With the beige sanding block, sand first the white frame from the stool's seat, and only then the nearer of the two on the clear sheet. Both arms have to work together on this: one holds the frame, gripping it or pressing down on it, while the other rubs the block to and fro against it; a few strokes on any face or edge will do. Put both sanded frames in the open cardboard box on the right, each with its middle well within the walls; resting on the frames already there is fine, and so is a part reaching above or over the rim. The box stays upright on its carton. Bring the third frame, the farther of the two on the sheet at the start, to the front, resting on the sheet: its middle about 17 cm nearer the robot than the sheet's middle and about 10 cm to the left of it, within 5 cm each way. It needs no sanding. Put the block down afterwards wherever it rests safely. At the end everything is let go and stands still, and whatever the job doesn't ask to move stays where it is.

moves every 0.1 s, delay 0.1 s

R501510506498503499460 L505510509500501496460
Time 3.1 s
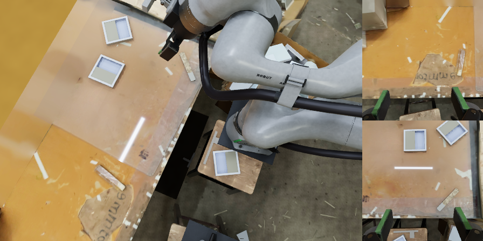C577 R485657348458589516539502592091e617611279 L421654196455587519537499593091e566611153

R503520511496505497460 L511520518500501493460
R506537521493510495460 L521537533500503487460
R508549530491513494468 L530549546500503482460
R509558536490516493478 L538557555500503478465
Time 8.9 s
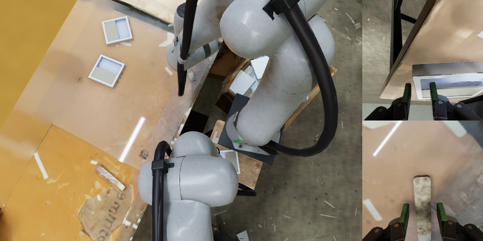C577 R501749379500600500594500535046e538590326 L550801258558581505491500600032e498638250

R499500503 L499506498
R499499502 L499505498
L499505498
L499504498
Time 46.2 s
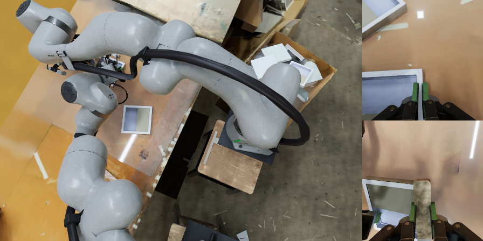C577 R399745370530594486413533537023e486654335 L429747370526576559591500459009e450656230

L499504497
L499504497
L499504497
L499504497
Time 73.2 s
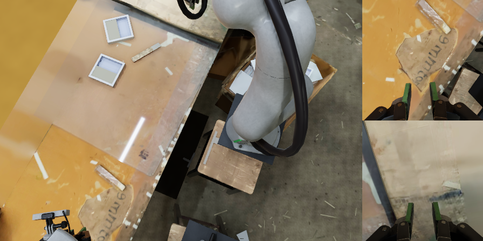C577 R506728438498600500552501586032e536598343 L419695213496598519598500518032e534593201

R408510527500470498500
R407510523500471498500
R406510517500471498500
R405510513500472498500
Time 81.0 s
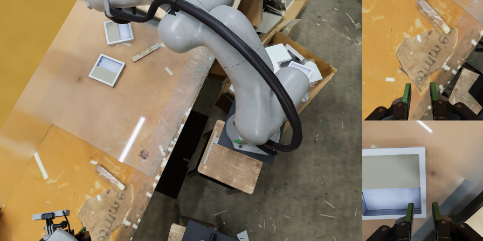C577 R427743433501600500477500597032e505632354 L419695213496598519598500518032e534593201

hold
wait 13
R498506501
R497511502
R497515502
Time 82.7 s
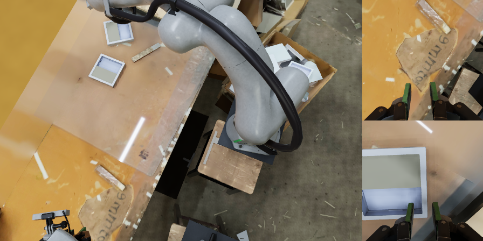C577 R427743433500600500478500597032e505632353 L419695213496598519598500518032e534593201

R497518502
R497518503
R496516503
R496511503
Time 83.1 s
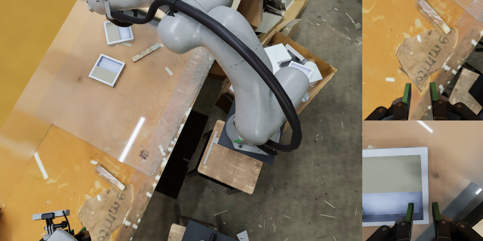C577 R428747433501600500478500597032e505634354 L419695213496598519598500518032e534593201

R496507503
R496504503
R496502503
R496502503
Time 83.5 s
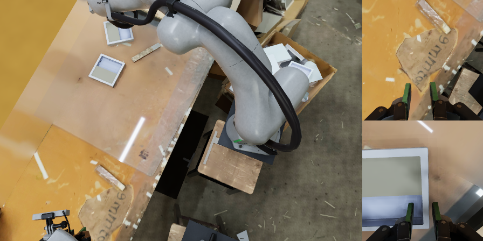C577 R428749433501600500478500597032e504635354 L419695213496598519598500518032e534593201

R497502502
R498502501
hold
hold
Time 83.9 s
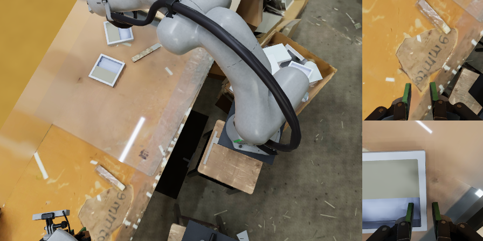C577 R427749433500600500477500597032e504636354 L419695213496598519598500518032e534593201

hold
hold
hold
R501500499499500500468
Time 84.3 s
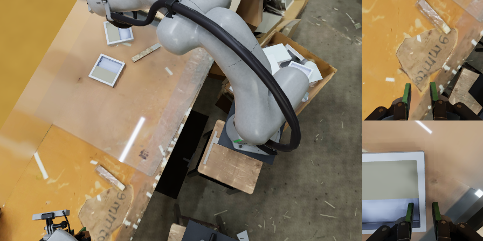C577 R426749434500600500477500597032e504637355 L419695213496598519598500518032e534593201

R501500499499500500468
R501500499499500500471
R502501499499500499481
R502501499499500499490
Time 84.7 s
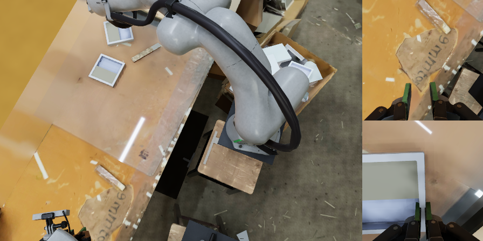C577 R426749434500600500477500597010e504637355 L419695213496598519598500518032e534593201

R502501499499500499491
R502501499499500499491
R502501499
R502501500
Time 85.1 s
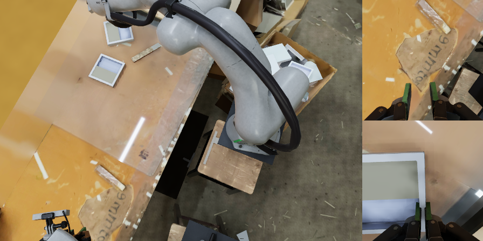C577 R426749434500600500477500597009e504637355 L419695213496598519598500518032e534593201

hold
hold
hold
hold
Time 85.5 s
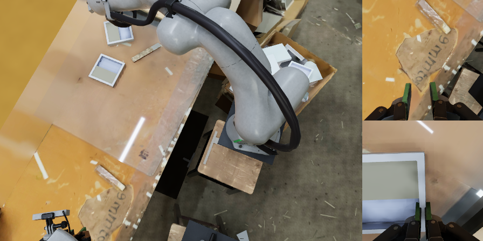C577 R427749433501600499477501597010e504637355 L419695213496598519598500518032e534593201

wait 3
R501489500
R501477500
R502466496
R502456492
R509454473
R517456454
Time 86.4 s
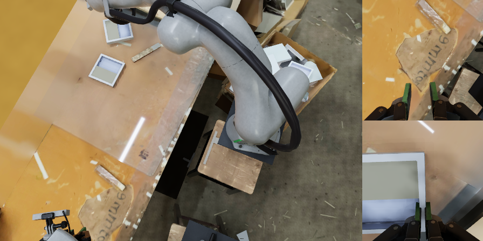C577 R426744433501600499477502597010e505634354 L419695213496598519598500518032e534593201

R527466427
R534473410
R540480399503501501490
R545483394503502501490
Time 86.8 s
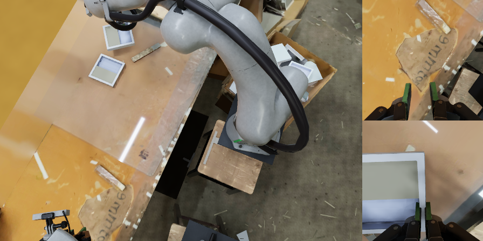C577 R430738418502600497475503597010e508620346 L419695213496598519598500518032e534593201

R549484393503502501490
R550483395504502502490
R550482398504502502490
R549482400504502502490
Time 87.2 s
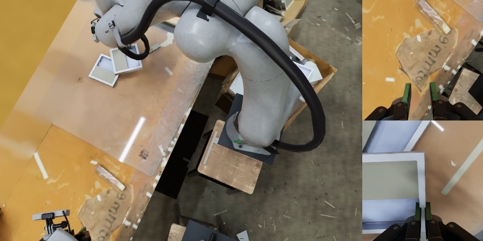C577 R439738392503600496475504597010e515605334 L419695213496598519598500518032e534593201

R548482402504503503490
R547483403504503503490
R545485408504502504490
R543487414504502504490
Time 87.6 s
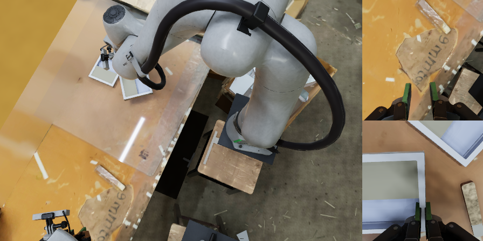C577 R453737360504600496475505597010e526593321 L419695213496598519598500518032e534593201

R538493426504502504490
R533499437504503504490
R526506455504503504490
R519513469504503504490
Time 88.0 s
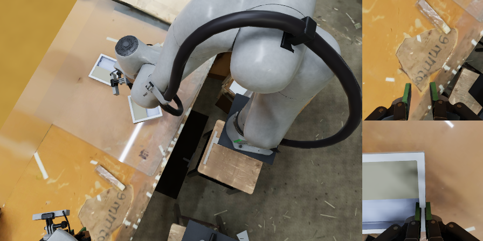C577 R462738339505600496475505597010e534588313 L419695213496598519598500518032e534593201

R512514484504502504490
R507514494503502504490
R503513498503502504490
R501514500503502504490
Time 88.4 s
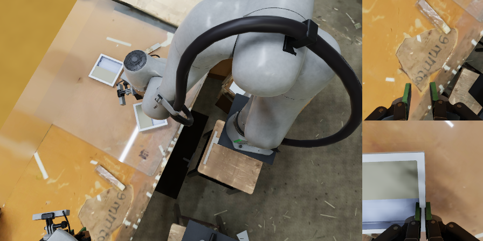C577 R467744331504600498475503597010e533589312 L419695213496598519598500518032e534593201

R500513500503502504490
R500512501502502504490
R500508501502502503490
R500504501502502503490
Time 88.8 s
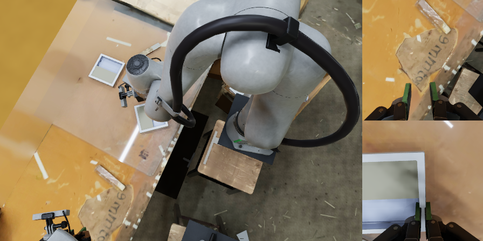C577 R467748331503600498475503597010e529590314 L419695213496598519598500518032e534593201

R500501502502502503490
R500501502502502503490
R500501502502502503522
R500501502502502503522
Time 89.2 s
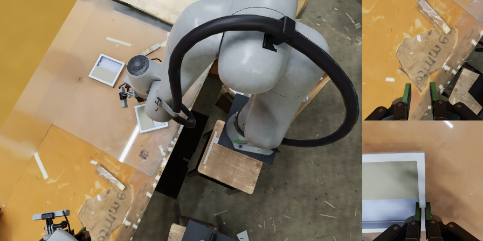C577 R467749331503600498475503597010e529591314 L419695213496598519598500518032e534593201

R500501502502502503522
R500501502502502503514
R502501501502502502500
R503500500
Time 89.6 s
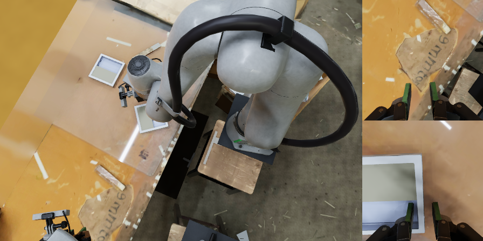C577 R466749332502600499476502597032e528591314 L419695213496598519598500518032e534593201

R503500500
R503500499
R503500499
R503500499
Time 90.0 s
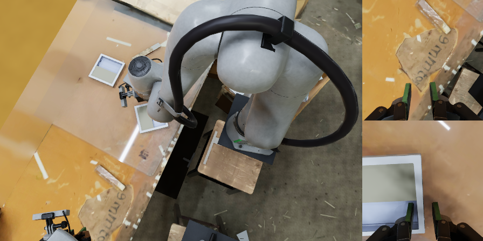C577 R466749332501600500477501597032e529591314 L419695213496598519598500518032e534593201

R503491499
R503481499
R502469501
R501458503500502500500
R491454514500506500500
R481455526500510500500
R464465544499517500500
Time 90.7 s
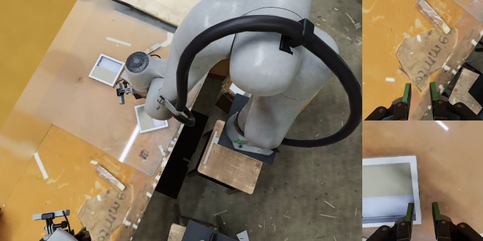C577 R465744333500600500478500598032e533589312 L419695213496598519598500518032e534593201

R451476557499522499500
R441487566498525499500
R435498570497526498500
R433505568497526498500
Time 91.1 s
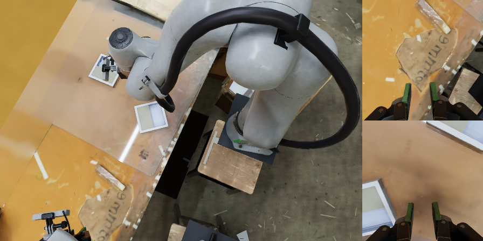C577 R451734350498600502500498600032e531590316 L419695213496598519598500518032e534593201

R433509565496525498500
R437508557496523498500
R442506550496521499500
R450503540497517499500
